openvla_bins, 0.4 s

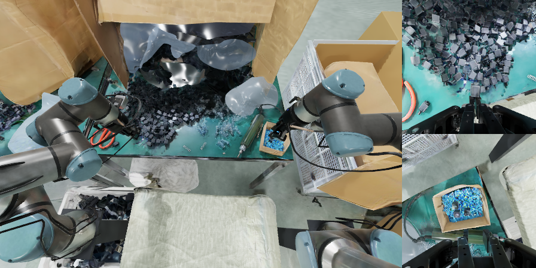R 284 -7 686, -16 35 92, -46 80 -38, 30. L -274 10 730, 16 40 90, 95 17 -24, 6. Camera 745, -2 -45 -89

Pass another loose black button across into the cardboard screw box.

76 135 103 147 100 146 88 180 126 117 149 195 195 1
